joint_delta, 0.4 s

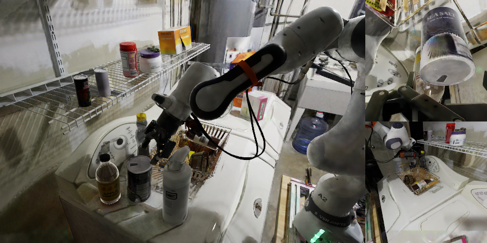R joints -76 15 91 -133 17 160 -56, 588 188 158, 35 47 -81, -80 60 -1, 88. Camera 270 648 634, 34 -78 -52, -91 -42 5

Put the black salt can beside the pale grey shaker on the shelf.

R629535376500487543491500
